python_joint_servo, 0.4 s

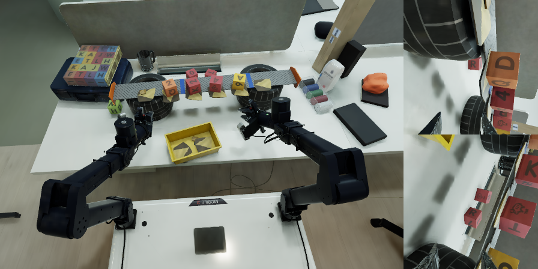R joints 6 74 39 5 -32 -115, 357 -162 150, 64 62 -45, 25 39 89, 32. L joints -13 65 27 21 5 -84, 354 205 159, 90 -29 -33, 30 -15 94, 31. Camera -197 9 858, 55 0 -84, -4 -100 -3
right.servo_j([0.113, 1.297, 0.680, 0.091, -0.554, -2.004])
right.gripper.move(0.032)
left.servo_j([-0.223, 1.142, 0.465, 0.367, 0.092, -1.458])
left.gripper.move(0.031)

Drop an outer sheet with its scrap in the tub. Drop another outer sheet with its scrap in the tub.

right.servo_j([-0.024, 1.294, 0.567, 0.421, -0.488, -1.818])
left.servo_j([-0.184, 1.365, 0.450, 0.809, -0.073, -1.556])
left.gripper.move(0.032)
